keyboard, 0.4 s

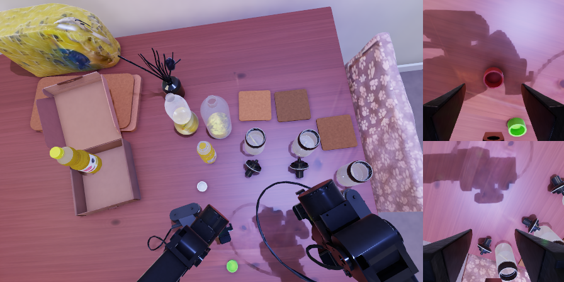R 142 633 -33, -5 100 3, -46 -5 89, 56. L -116 808 -69, 0 100 0, 94 0 33, 71. Camera 851, -12 96 25, 99 12 0

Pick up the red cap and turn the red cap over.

L> f11
